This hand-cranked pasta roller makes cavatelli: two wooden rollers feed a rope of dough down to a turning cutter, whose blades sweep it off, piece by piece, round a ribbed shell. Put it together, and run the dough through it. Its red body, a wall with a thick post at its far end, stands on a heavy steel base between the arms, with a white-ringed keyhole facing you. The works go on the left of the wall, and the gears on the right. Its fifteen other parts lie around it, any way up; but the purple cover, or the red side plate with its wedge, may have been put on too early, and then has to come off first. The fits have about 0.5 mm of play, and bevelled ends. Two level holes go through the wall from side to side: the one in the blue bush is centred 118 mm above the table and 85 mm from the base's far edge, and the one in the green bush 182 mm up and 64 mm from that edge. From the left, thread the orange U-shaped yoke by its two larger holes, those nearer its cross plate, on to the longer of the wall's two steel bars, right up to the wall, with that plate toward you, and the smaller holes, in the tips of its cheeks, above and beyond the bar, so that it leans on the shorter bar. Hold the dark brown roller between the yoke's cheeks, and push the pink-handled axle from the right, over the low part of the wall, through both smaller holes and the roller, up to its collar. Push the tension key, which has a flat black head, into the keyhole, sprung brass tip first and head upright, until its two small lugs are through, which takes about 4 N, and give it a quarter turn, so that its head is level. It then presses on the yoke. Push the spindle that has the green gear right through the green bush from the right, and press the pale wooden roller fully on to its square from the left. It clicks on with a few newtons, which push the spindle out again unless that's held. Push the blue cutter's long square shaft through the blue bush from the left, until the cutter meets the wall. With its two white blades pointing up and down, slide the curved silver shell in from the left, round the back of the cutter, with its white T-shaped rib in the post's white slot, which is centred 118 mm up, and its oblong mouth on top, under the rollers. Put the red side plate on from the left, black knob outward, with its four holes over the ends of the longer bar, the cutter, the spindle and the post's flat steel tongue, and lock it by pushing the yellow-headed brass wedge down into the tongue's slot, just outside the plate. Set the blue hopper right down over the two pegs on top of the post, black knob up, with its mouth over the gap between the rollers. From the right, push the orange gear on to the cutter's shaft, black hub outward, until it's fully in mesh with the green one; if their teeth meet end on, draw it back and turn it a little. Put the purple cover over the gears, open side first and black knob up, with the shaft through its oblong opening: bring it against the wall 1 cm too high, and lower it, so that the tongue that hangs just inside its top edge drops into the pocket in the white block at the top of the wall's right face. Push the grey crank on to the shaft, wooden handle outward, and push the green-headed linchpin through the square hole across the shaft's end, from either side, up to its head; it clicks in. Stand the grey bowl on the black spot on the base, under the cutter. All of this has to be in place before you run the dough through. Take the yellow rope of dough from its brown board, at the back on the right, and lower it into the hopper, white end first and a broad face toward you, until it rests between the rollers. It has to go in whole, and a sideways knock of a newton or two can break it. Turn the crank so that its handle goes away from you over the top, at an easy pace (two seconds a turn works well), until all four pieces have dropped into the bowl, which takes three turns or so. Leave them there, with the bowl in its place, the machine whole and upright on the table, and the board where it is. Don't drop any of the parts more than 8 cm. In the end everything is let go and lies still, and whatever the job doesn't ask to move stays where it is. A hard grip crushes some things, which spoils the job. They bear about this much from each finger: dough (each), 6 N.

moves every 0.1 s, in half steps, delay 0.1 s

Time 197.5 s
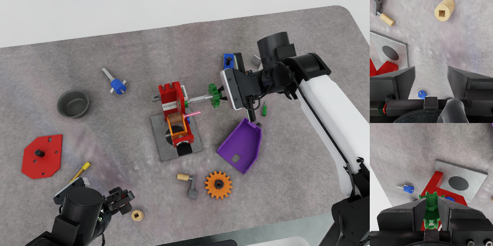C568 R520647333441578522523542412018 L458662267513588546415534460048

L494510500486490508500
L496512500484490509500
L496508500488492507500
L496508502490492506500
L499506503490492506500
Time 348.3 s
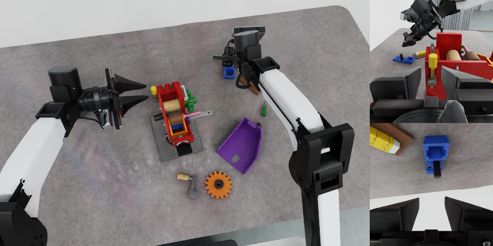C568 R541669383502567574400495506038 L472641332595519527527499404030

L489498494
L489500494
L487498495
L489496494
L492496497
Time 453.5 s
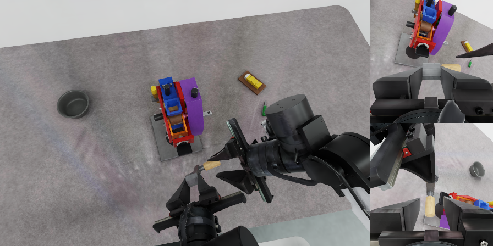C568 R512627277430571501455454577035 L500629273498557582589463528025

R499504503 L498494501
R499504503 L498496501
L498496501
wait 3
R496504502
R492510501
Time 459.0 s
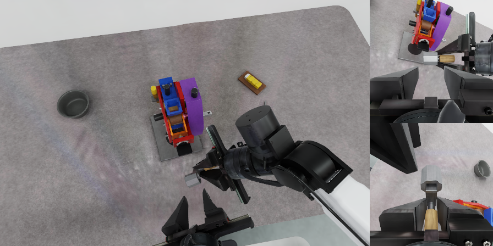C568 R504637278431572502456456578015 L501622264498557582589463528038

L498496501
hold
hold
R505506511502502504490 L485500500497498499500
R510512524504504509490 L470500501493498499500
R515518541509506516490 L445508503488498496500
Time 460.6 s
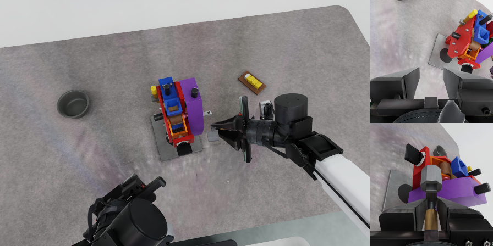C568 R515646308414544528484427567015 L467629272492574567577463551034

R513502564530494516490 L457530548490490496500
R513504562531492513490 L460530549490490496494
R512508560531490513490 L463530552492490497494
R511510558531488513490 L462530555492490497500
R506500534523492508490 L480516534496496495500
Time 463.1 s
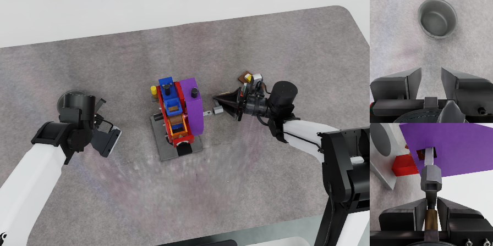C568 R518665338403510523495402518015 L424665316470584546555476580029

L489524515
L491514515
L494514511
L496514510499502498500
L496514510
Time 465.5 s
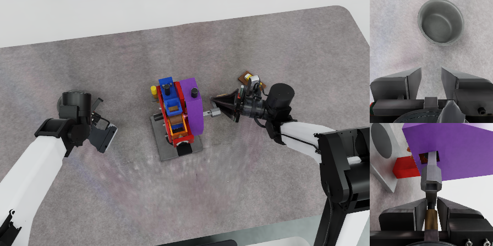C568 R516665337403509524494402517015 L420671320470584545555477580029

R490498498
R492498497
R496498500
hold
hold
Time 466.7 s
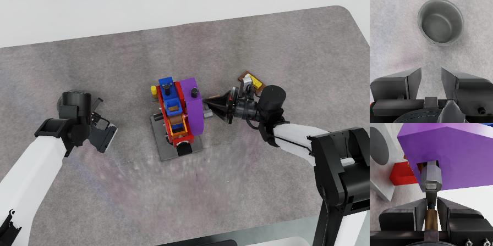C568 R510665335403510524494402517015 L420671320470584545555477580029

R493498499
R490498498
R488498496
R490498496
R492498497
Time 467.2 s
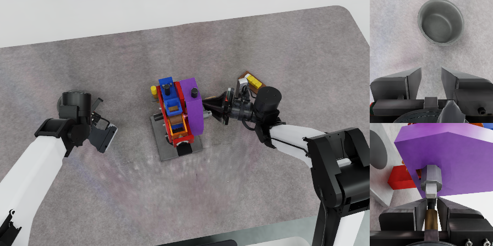C568 R508665335403510524494402517015 L420671320470584545555477580029

R495498498
R494498496
R494498496
R494498496
R494498496
R494498496
R494498496
R495498498
R495498498
R495500498
R495500498
R495498498
R495500498
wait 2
R497502499496498500490
R499504498491498499490
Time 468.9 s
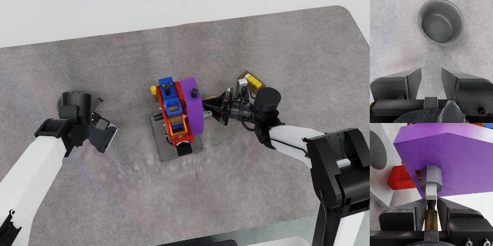C568 R507665335404510525494402517015 L420671320470584545555477580029

R501508497481500495490
R503512497471500493490
R503516497465500489490
R504516494463498489490
R504518494461498490490
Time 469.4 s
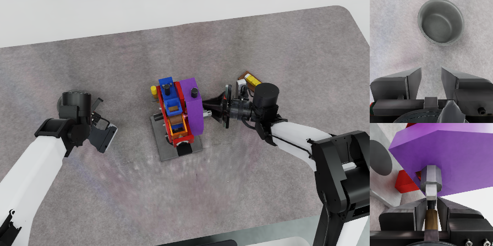C568 R507667334404519522490407535015 L420671320470584545555477580029

R505518491459500489490
R504516490459500489490
R506516489459500489490
R505516487460500488490
R505516487459500489490
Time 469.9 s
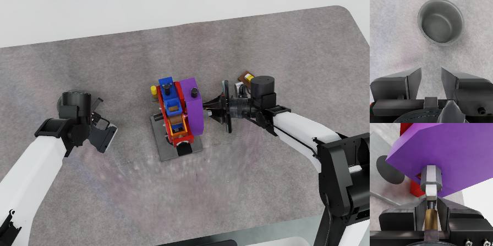C568 R508670332407533514482423561015 L420671320470584545555477580029

R505514487459500491490
R506512484459500491490
R506512484458500492490
R506512482458500492490
R506510482458500492490
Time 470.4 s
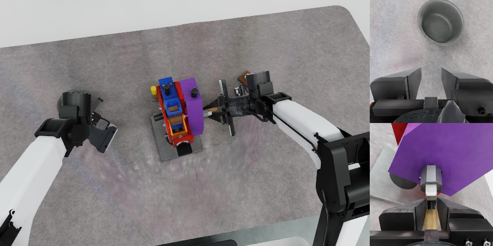C568 R509672329411545502476449582015 L420671320470584545555477580029

R508510482458500492490
R507508480456500492490
R507508480456500492490
R507506480456500492490
R507504480456500492490
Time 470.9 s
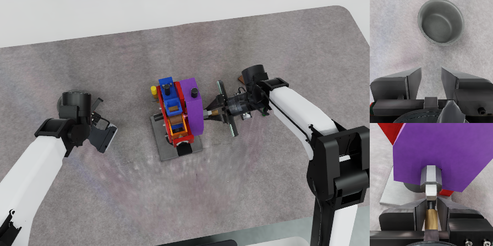C568 R510674326414550488473475593015 L420671320470584545555477580029

R507502480458502492490
R507502480460502493490
R506500482467502494490
R505500485472502496490
R504500490480502500490
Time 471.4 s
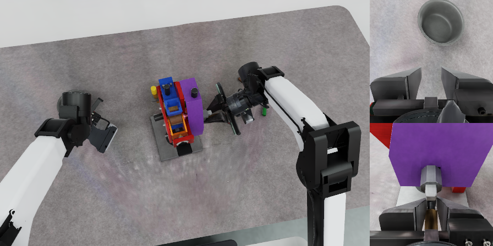C568 R510674324418552476472499596015 L420671320470584545555477580029

R502500490486502502490
R501500493488502503490
R501500493490502502490
R501500493491502504490
R501500493491502504490
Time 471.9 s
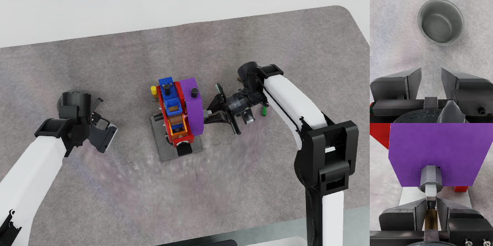C568 R511674323418552475472503596015 L420671320470584545555477580029

R502500495491502504490
R502500495494502502490
R503498497
hold
hold
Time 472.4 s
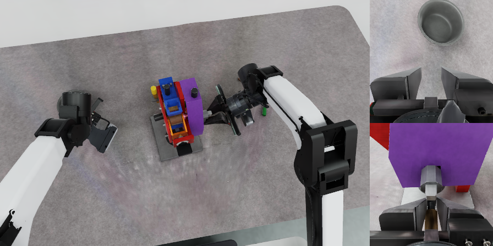C568 R510674323417550474473505596015 L420671320470584545555477580029

hold
hold
R502498499499500498518
R502498499499500498518
R503500501500500500513
R508502510
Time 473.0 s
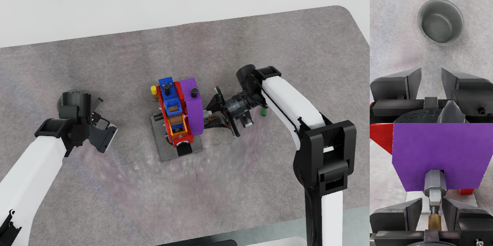C568 R509673321417549472472508596031 L420671320470584545555477580029

R509504511
R506504508
R502504506
R503502503
R505500502
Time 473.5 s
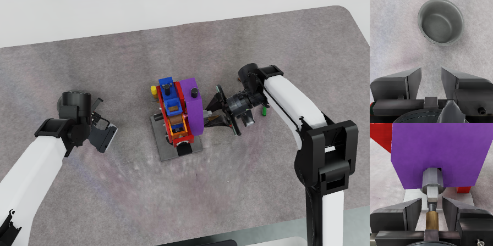C568 R510673322417549473473506596031 L420671320470584545555477580029

R514496503
R523492503
R534486508
R538486508
R529488503
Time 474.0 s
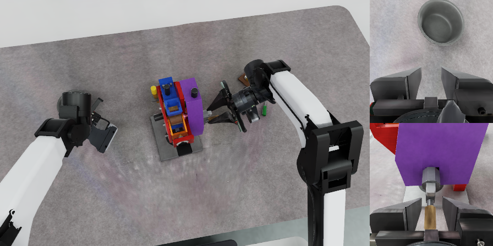C568 R516669325417549474473504596031 L420671320470584545555477580029

R522494500
R510500498
R505504496
R503506497
R501506497
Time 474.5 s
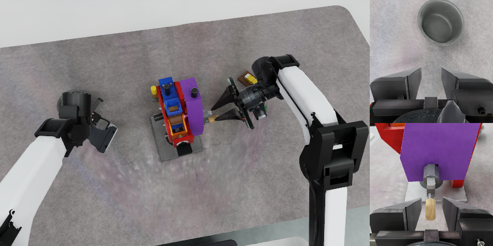C568 R518668325417549474473505596031 L420671320470584545555477580029

R501506497
R501504497
R501504497
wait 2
R502502499503498497500
R504502498508496494500
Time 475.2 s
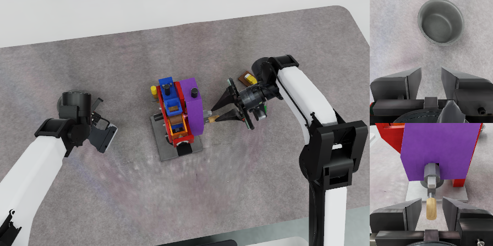C568 R519669325418550473472506596031 L420671320470584545555477580029

R508500499518492490500
R511496500529490486500
R514492503536488483500
R516494506538488482500
R519496509538486482500
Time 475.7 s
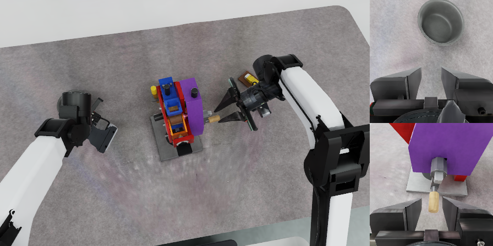C568 R521669324425562477466494594031 L420671320470584545555477580029

R520496511539486479500
R520494511539486479500
R518494512539486479500
R520494516539486479500
R520492518541486479500
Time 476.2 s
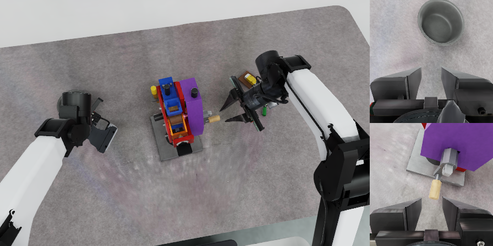C568 R526669325438578488454476585031 L420671320470584545555477580029

R521490519540488477500
R522488521540488477500
R523488523540486477500
R523488523540486477500
R523486525540488477500
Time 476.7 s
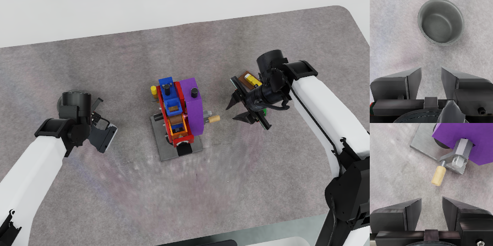C568 R532669327453588505440465572031 L420671320470584545555477580029

R521484526539488475500
R522484528539488475500
R522484528539488475500
R523484529539488475500
R523482529541488472500
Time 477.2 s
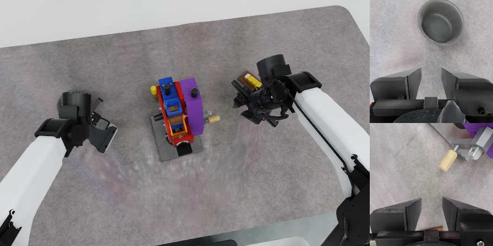C568 R538668331471592526425461554031 L420671320470584545555477580029

R521484530541490472500
R521484530541490472500
R522484532539490473500
R522484532539492473500
R519488531541492472500
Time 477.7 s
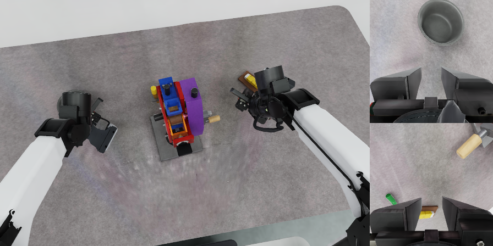C568 R543668334487589545414467540031 L420671320470584545555477580029

R519490531540492471500
R521494530540492471500
R522498528541494472500
R523504523541496472500
R524508520542496472500
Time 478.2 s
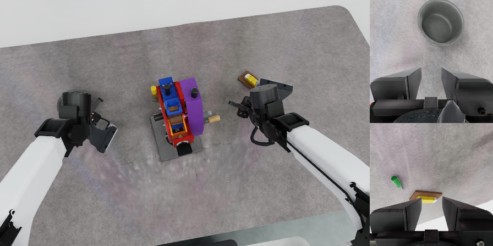C568 R549673336503577564406481527031 L420671320470584545555477580029

R530518514542498472500
R534524508543498473500
R538526497540500477500
R539518490538500482500
R530502494534502488500
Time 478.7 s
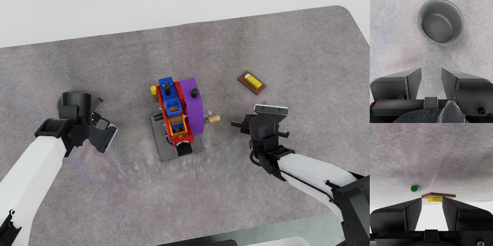C568 R558685333516558580402497521031 L420671320470584545555477580029

R526498506529502492500
R527498513526502494500
R520494511518502497500
R510486520513500499500
R504488526511500500500
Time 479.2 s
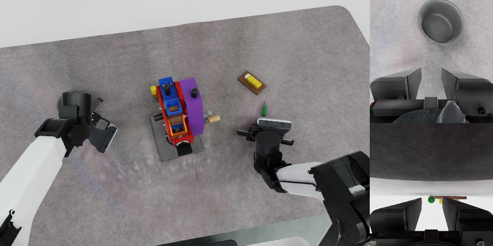C568 R564690333520546587402501522031 L420671320470584545555477580029

R503492527509500501500
R500492522508500503500
R500490520508498503500
R500492520505498502500
R500494520
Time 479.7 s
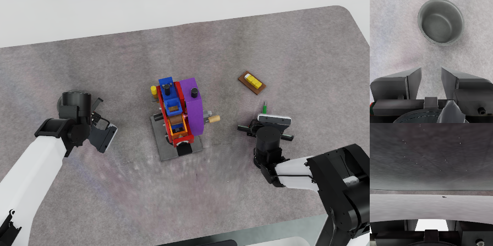C568 R565691337521544588403501523031 L420671320470584545555477580029

R499494513
R499494509
R499496509
R498496505
R499496503
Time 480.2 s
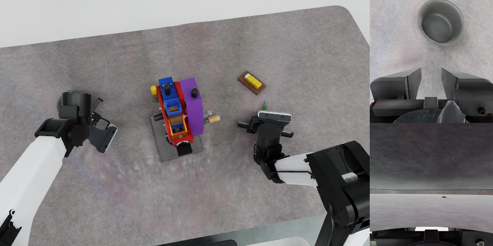C568 R566691340521543588403501522031 L420671320470584545555477580029

R498496501
R498496501
R498496501
R498496501
R498496501
R498496501
R499496503
R499496503
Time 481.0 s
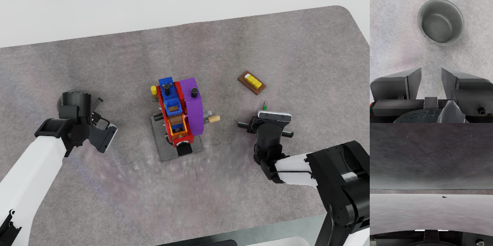C568 R565691340520543588402500522031 L420671320470584545555477580029

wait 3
R501498502503500501469
R501498502503500501469
R500498500502500499483
R500498500500500500489
R500500500500502500489
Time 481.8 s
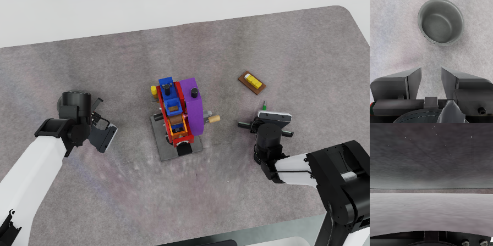C568 R565691340519542589402500521011 L420671320470584545555477580029

R502500499500502500489
hold
hold
hold
hold
hold
